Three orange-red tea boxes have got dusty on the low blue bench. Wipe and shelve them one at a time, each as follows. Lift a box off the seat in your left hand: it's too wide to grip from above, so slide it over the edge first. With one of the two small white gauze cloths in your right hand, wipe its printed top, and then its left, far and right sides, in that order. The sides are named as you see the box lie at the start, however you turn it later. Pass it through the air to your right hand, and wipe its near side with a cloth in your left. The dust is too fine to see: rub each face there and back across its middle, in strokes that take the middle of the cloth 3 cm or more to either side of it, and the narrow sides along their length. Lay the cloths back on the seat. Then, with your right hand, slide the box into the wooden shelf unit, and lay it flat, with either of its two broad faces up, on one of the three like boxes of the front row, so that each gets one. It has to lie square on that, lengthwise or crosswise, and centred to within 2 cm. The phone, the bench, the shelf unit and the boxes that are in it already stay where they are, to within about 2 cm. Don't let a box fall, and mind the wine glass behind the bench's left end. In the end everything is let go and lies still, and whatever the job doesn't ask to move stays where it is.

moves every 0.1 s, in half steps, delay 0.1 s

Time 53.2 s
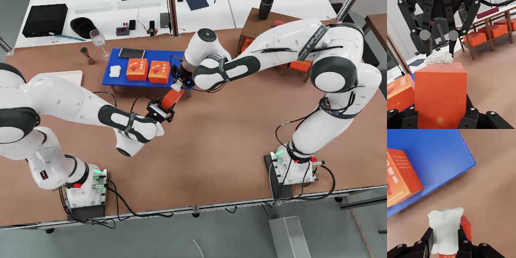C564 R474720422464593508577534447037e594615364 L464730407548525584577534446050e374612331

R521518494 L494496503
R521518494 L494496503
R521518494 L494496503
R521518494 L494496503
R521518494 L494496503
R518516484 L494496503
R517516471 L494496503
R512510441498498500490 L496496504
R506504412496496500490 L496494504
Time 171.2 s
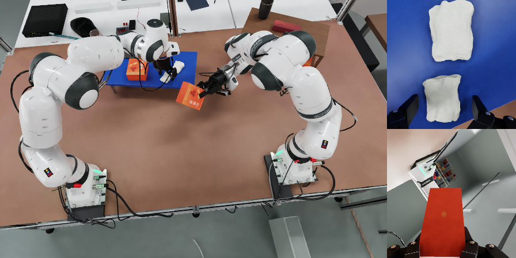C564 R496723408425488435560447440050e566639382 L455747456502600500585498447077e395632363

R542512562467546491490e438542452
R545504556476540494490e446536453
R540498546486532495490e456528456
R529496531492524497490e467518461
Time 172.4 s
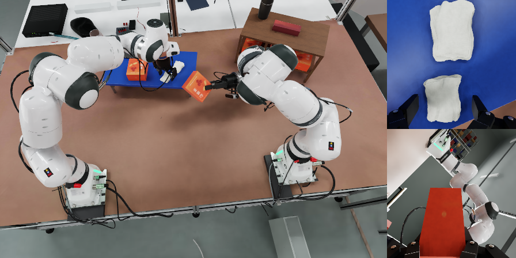C564 R504724420410480462541432438050e555647375 L455747456502600500585498447077e395632363

hold
hold
hold
hold
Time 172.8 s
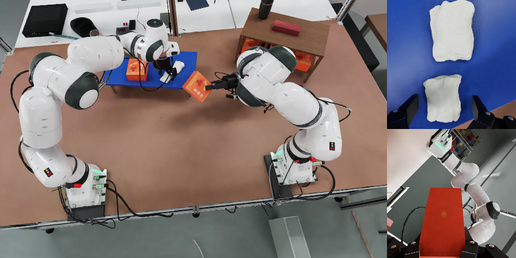C564 R505724420409481463539432438050e554647373 L455747456502600500585498447077e395632363

hold
hold
L500500498500500500460
L500500498500500500460
L500500498500500500460
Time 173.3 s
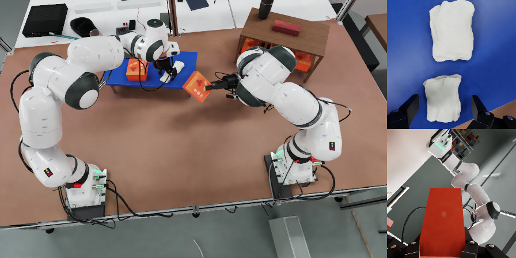C564 R505724420409481463539432438050e554647373 L455747456502600500585498447069e395632363

L500500500500500500460
L500500500500500500460
L500500500500500500462
L500500500500500500462
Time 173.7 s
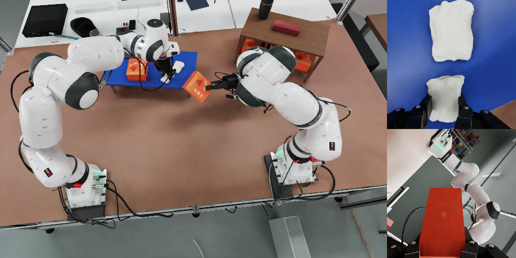C564 R505724420409481463539432438050e554647373 L455747456502600500585498447038e395632363

L500500500500500500462
hold
hold
hold
hold
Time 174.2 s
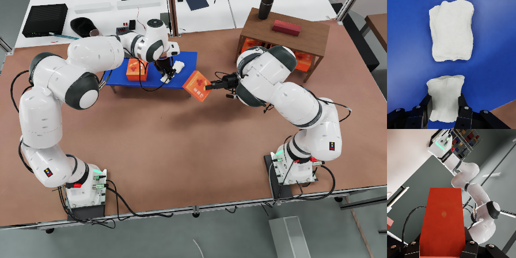C564 R505724420409481464539432438050e554647374 L455747456502600500585498447038e395632362

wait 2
L500492500
L498484500
R500502498 L500450498
R500504498 L500416496500500498490
R500512498 L520396482496504484490
R500520498 L537388467493508469490
R500532500 L563404448485516448490
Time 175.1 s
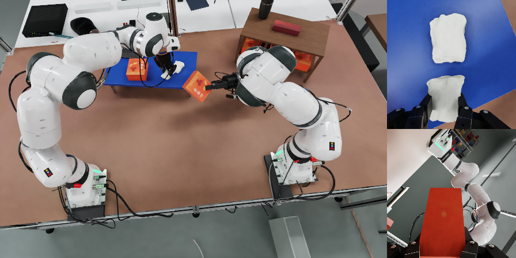C564 R505724420409481463539432438050e554648374 L458738456506600499584495446038e393630362

R500540500 L581422433480520434490
R500546502 L585440426479522426490
R500548502 L585448424479522424490
R500548502 L585448426481522424490
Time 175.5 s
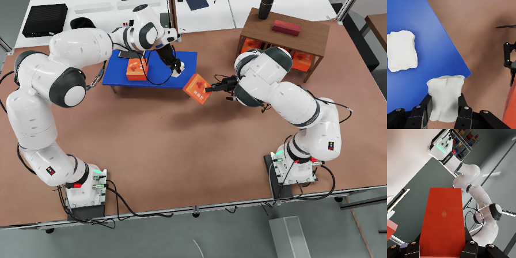C564 R505730420409481464539430440050e553651376 L473726448539591486570461440038e387627361

R500546502506502501490 L587448428483520426490
R500538502506502503490 L568454436485516440490
R498528502506502503490 L551462448488514455490
R498516502506502503490 L525478468492508473490
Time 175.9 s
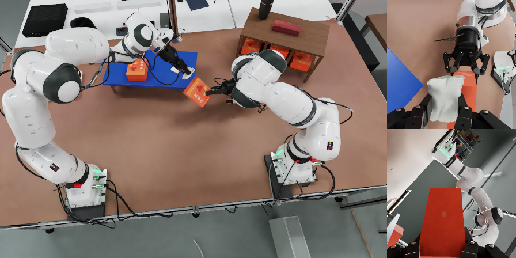C564 R505737420409481464538430440050e551656378 L488719439567569472543434439038e384626363

R498506502506502503490 L510490483495504486490
R498498502508502503490 L505500488497500494490
R498496502508502505490 L507504491
R498496500506502505490 L511508491
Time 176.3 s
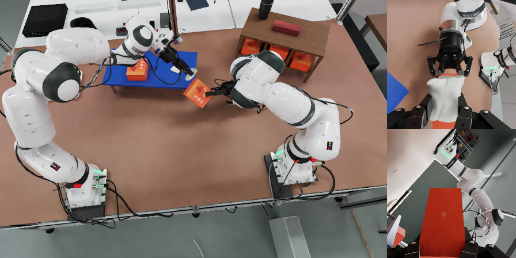C564 R505738420409482463538430440050e550658379 L491717436571563469536429439038e383627364

L515512491
L519516494
L525518494
L526520496
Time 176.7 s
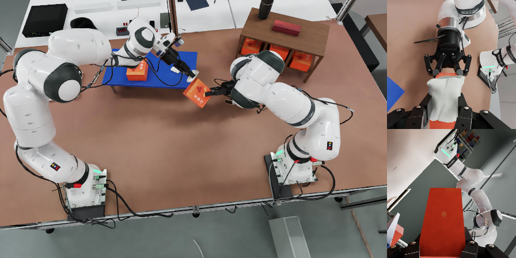C564 R505738420409481464539432438050e550658379 L493719434571562467535428439037e384628364

L528520499
L524514502
L518508506
L514504505
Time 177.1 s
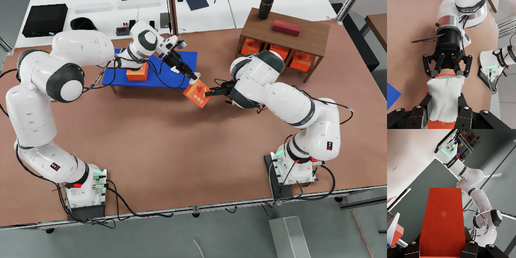C564 R505738420409481464539432438050e550658379 L495721433571562467535428440037e385629365

L512502505
L512502503
L510502503
R498496498 L508502501
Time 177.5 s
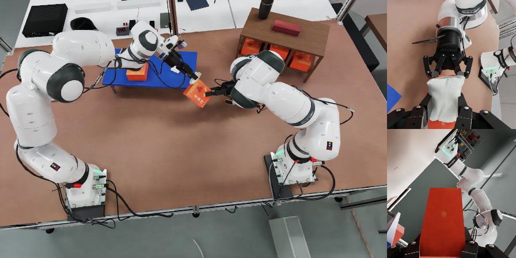C564 R505738420409481464539432438050e550658379 L496721434572562468535429439038e385629365

R496496498 L506502499
R496496498 L504502498
R496496498 L504502498
R496496498
R496496498 L497506492
R494496497 L490510483
R496496498 L469522461
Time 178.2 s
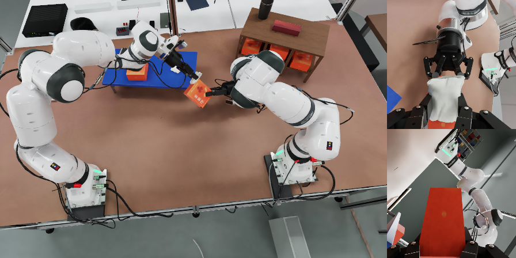C564 R505739420409481464538432438050e550658379 L496721434572562469535429439038e385629365

R496494498 L451532439
R496492500 L432540415
R496488504 L413546396
R499484510 L406546387
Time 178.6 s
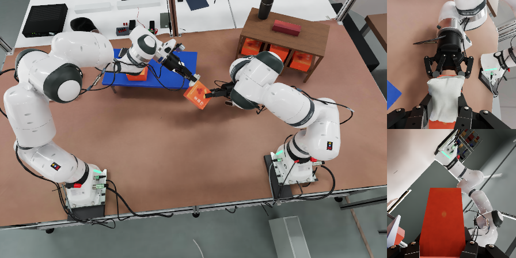C564 R505740418409481463539431439050e550659379 L493724431574560470534428440038e384627364

R501484514 L408544383497504506490
R503484516 L425532399497504506490
R503486514 L443522416498504504490
R503488510 L460514436498506504490
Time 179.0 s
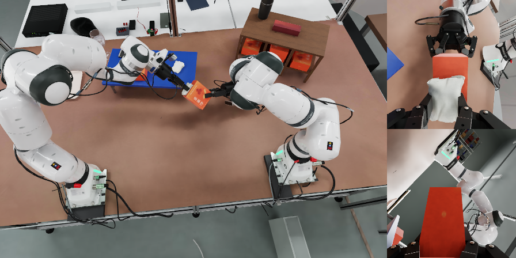C564 R505739419409482463539432438050e550659379 L484729422574561471535428440038e380622359

R501494506 L471510449498506504490
R502498504 L478508456
L480508458
L480508460
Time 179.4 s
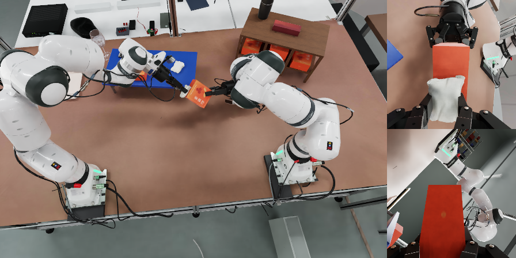C564 R505738420409481464539433437050e550658379 L483730420574561471535428440038e379621357

R498504496 L480506460
R499504494 L479506462
R499504494 L479504462
R499504494 L481504462
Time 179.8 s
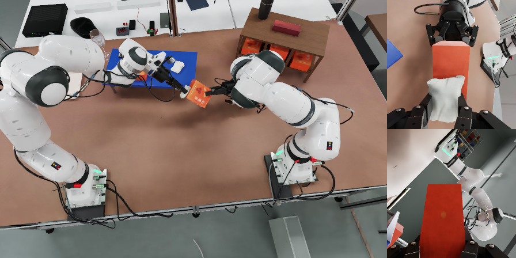C564 R505737421409481464539432438050e550658379 L483730419573561470535428440038e379621357

R499504494 L481504464
R498502496 L481502464
L481502466
L481502466
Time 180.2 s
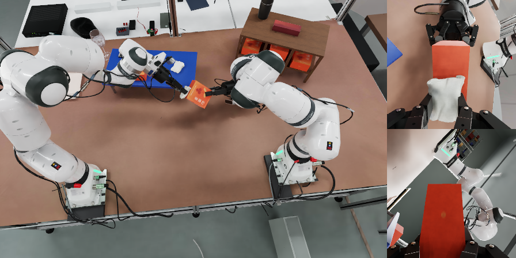C564 R505738420409481464539432438050e550658379 L482731419573561470535428440037e379621357

L481500468
L483506462502500498490
L484512458507494493490
L487520451509488487490
L485526442511484485490
R496498500 L483522444509490491490
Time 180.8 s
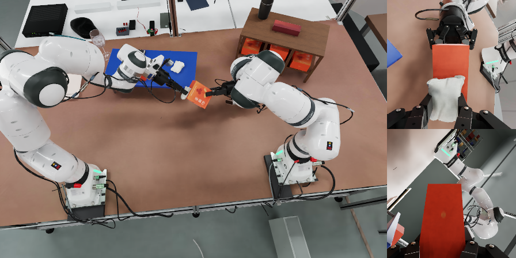C564 R505738420409481464538431438050e550658379 L483732418579557477534428439037e378620356

R494498499 L481518446506496497490
R494496501 L482508456
R494496501 L483502462
R496496504 L483502464
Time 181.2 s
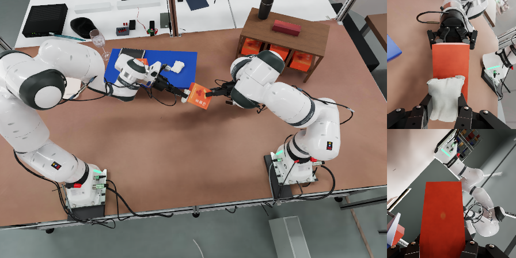C564 R505738420409481464538431439050e550658379 L483734416582555483534429439037e378619354

R496496504 L483502464
R496498502 L483504466
R496498502 L485504466
L485504466
L485504466
L488508461500500498490
L490514457505494494490
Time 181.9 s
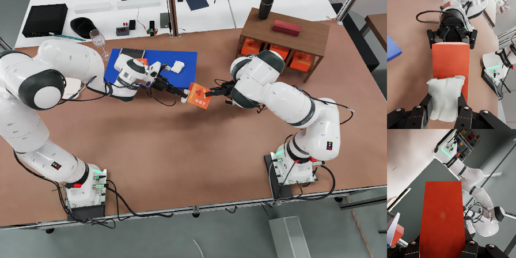C564 R505738420409481464539431438050e550658379 L483734416582555483534429438037e378619354

L492520451507490491490
L493524445509488489490
R498496500 L493518447507494493490
R498496500 L492512453
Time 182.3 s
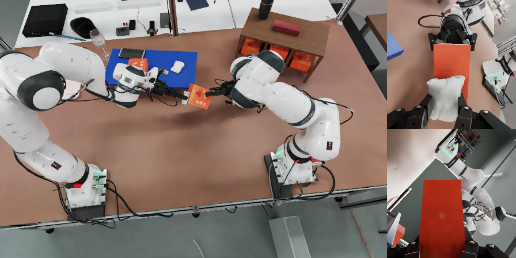C564 R505739420408481464538431438050e551658379 L483737414586550491534429438037e378619353

R498496498 L491502463
R498496498 L491500467
R498496498 L491498469
L491498469
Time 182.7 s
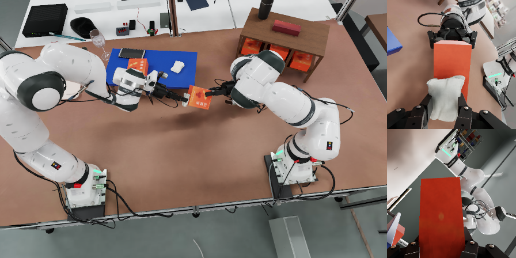C564 R505738420409481464538432438050e551658379 L483738412587549493534430438037e378619353

L491498469
L491498471
L491498471
L491498471
L495502467504498496490
L497508466509494493490
L504516460513488489490
L508522455517484488490
R498498496 L506520456513490491490
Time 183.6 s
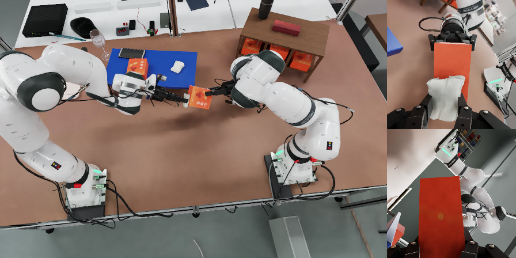C564 R505738420408481464538432438050e551658379 L484739412590544501535431437037e379619353

R498500496 L506516460508498497490
R500502496 L503508470
R500504496 L502506474
R500506496 L502504476
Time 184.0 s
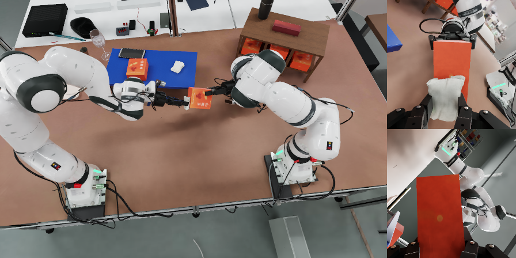C564 R505737421409481464539432438050e551657379 L484741409591541507536433436037e379619352

R500506496 L502504476
R502506496 L502504476
R503506494 L502504476
R503506494 L502504476
R502506496 L502504478
R502506496 L501502484
R502508498 L499498492
